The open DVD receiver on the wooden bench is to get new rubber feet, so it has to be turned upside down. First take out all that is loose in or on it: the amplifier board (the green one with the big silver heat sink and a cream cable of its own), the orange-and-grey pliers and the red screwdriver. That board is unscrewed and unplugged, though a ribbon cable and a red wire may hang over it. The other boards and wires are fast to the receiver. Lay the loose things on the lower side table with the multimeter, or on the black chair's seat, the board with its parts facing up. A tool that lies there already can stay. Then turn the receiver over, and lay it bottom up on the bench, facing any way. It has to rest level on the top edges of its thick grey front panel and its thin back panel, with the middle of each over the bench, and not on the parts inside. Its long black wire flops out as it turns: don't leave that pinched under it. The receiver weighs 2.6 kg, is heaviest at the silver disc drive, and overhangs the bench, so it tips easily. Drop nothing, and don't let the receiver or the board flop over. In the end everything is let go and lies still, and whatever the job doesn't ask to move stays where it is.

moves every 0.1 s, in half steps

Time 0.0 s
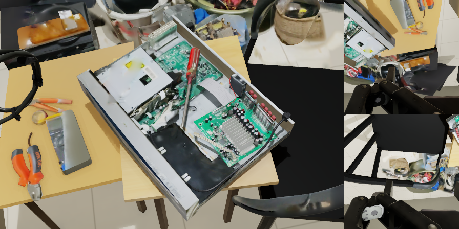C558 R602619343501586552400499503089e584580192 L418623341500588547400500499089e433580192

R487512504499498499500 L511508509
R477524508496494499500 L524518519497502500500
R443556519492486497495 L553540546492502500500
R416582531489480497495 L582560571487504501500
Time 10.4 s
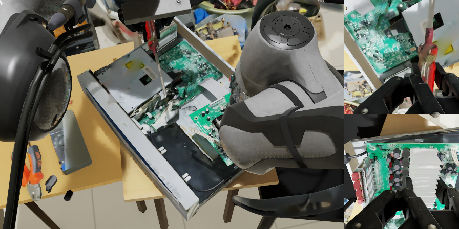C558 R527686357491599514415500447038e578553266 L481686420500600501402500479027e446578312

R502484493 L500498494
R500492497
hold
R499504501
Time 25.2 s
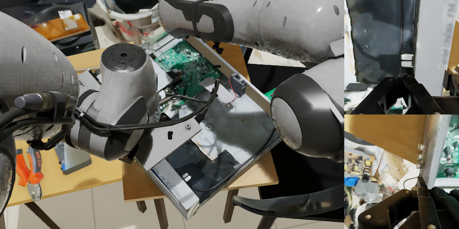C558 R501711444483596521423500436003e555611326 L479710353500600500423500436042e446558284

R499494501 L499504501499500501460
R499494501 L499504501499500501460
R499494501
R499494501
R499494501
R499494501
R499494501
R499494501
R499494501
R499494501
R499494501
R500494500
R500494500
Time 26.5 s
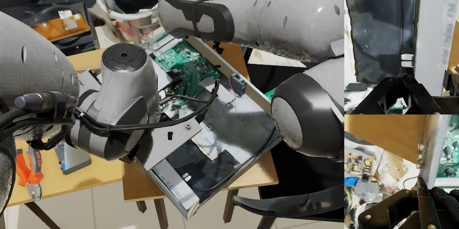C558 R501711444483596521423500437003e555611326 L479710353500600500423500436042e446558284

R500494500
R500494500
R500488500 L499498501
R500482500 L499492501
R503464500 L497474500
R504446499 L496456501499502501490
R533438496500516500497 L481446512499518501490
R561430491500530500497 L467438523499532501490
R568436487499532499497 L464438523499534501490
R584442478499538499496 L458438529500540500490
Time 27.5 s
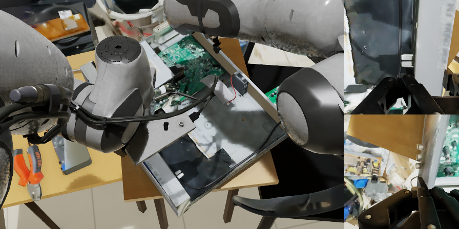C558 R506708445485596523416500445003e557606325 L476709357500600501417500445042e445558284

R593448466499542499497 L454438530499544501490
R578454466499536499497 L460442522497538500490
R583454456499540499497 L460444528497540500490
R589454451499544499497 L461446535499544499490
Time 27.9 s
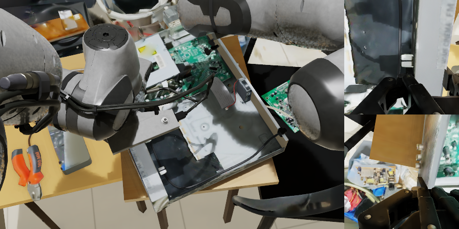C558 R516706443488596525409499459003e558600323 L471707361499600501409500459042e444558285

R574456456500536497497 L468450528499536499490
R580456451501540499497 L470452535499540499490
R586456442501544499497 L472452540499544499490
R573458449501536499497 L477452533497536500490
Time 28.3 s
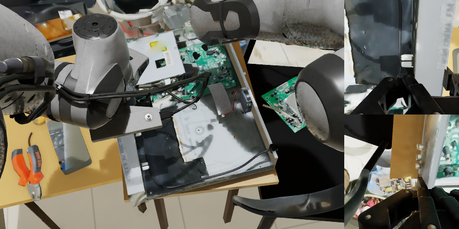C558 R527706437494596527402499479003e559592319 L466706367499600501402500479042e442559287

R575456442501540499497 L478452541499540499490
R578456436501544499497 L479452548499544499490
R563456445500536500497 L481452541499536499490
R563454436500540500497 L482452548499540499490
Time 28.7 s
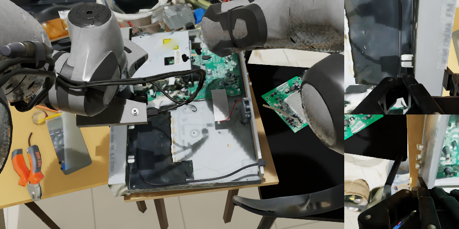C558 R536706431499596527400500498003e558586314 L463706373499600501400499497042e442561290

R568454429500544500497 L485450553499544499490
R556454437501536499497 L488450545499536499490
R557454429503538500497 L491450551499540499490
R558454422503542500497 L493450556499544499490
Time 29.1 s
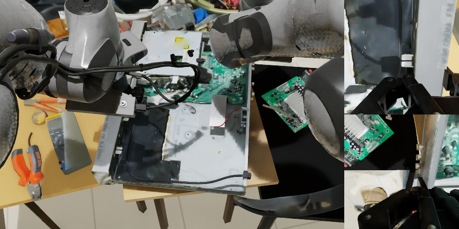C558 R542706424504596526401500514003e557582310 L461706378499600501401499513042e442562294

R549454433501534501497 L496450548499536499490
R548452426503538500497 L500450555499540499490
R548452417503542500497 L503450561499544499490
R540452431503534500497 L503450552500538500490
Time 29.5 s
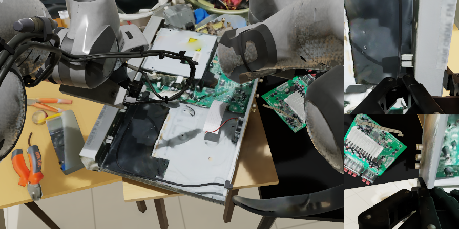C558 R550706414510596525406501535003e556577304 L461706386500600500406500534042e442565299

R537452423503538500497 L507450557500540500490
R536452416503542500497 L510448562500544500490
R527452430503532500497 L509448553500538500490
R523452423503536503497 L513448560501542499490
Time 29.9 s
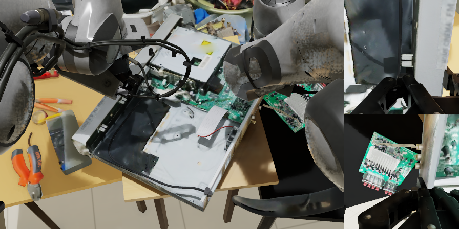C558 R554706404515596522415502552003e554573298 L462707393500600499413500550042e442569303

R520452414503540503497 L516446565503546500490
R516452430503532503497 L514446555503538500490
R511454422503536503497 L520446558501542501490
R509456414503540503497 L526446564501546501490
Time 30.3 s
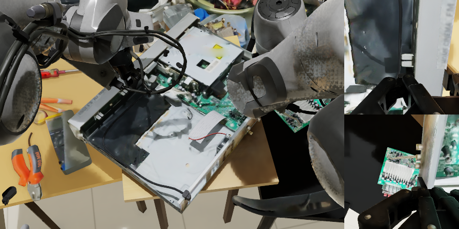C558 R557706394520596520426502567003e553570293 L464707399500600499424501565042e441572307

R506456431503532503497 L522446554501538501490
R499456424501536504497 L527446557501542499490
R495456416501540504497 L534446561501546499490
R494456433500532506497 L529444553503538500490
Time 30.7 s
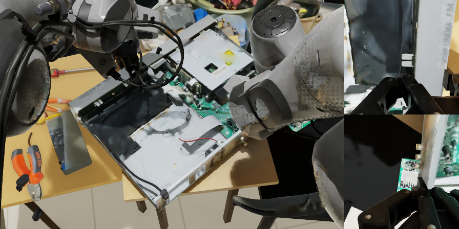C558 R557706383524596517439501579003e552567286 L467708406500600499437501578042e442576312

R490458426500536506497 L536444554503542500490
R485460420500540506497 L541444557503546500490
R486458436500532506497 L536444549503538500490
R479460432500536506497 L541446552503542500490
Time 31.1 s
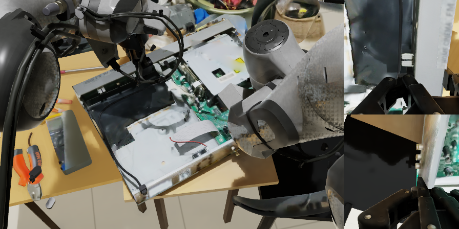C558 R556706372527595513454501589003e553564281 L472708411500600499453501588043e443580316

R472464427500542506497 L548446553503546500490
R474462444500534506497 L540444547503538500490
R470466446501536507497 L543448545503538500490
R468468450501534507497 L544448543503538500490
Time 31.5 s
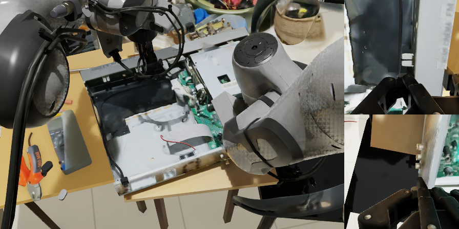C558 R552706362529595508470501595003e554562276 L477709416500600499469501595043e444585319

R468468453500534506497 L546450542501538499490
R477468467500526506496 L537452536501528499490
R482478481500520506496 L531462529501520499490
R489486491501516504496 L526470525501516499490
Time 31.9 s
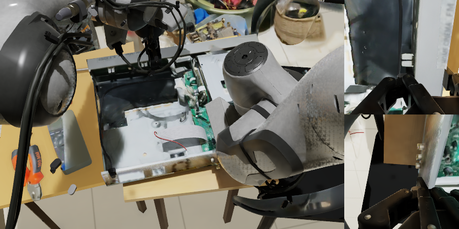C558 R549707356529596506480500598003e555561274 L481709419499600499481501598043e445588321

R492492494501516504496 L522476523503512497490
R490494496500514506496 L519480520503510497490
R493496501501512504496 L515484519503508497490
R496500504501510504496 L514490517503506497490
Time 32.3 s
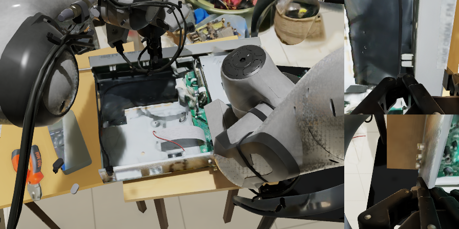C558 R548708354528596505483500599003e554561274 L482709419499600499485501599042e445588321

R498502507500508503497 L514494517
R501504507500506503497 L514498517
R503506509 L514502514
R505504509 L514504514
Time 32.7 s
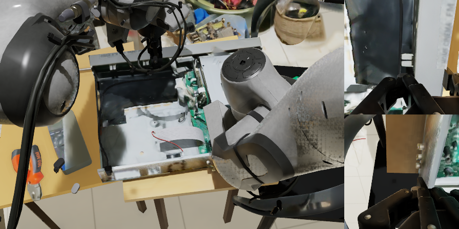C558 R547710354527596505485500599003e553562275 L482710420499600499485500599042e445589322

R505502509 L514504512
R507500507500504500537 L514504512501502496526
R508498509500504500537 L514504512500502497526
R508498509499502499534 L514504512500502497526
